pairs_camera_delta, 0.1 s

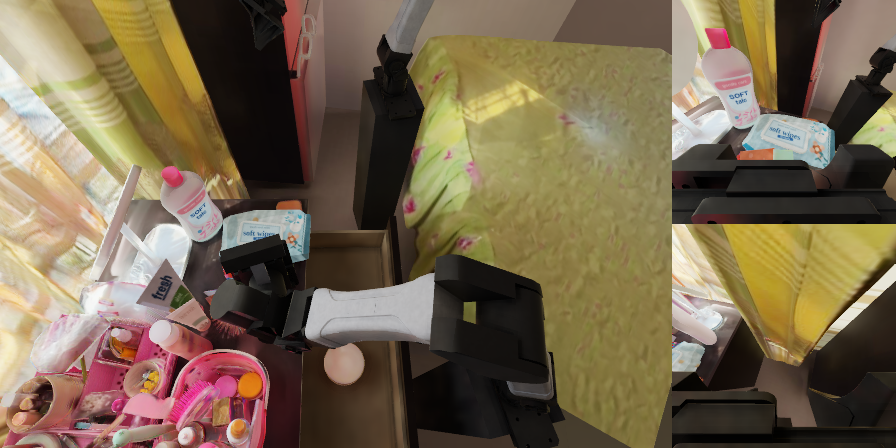R -167 -412 774, -71 47 53, -22 -86 46, 74. L -136 77 697, -29 -59 75, 95 -29 13, 50. Camera 714, 0 -47 -88

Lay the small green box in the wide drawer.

R: position x=+0 y=+0 z=+0 rotation rx=+0.0 ry=+0.1 rz=+0.0 | L: position x=-4 y=-6 z=+4 rotation rx=-0.1 ry=-0.4 rz=+0.3 grip=+1
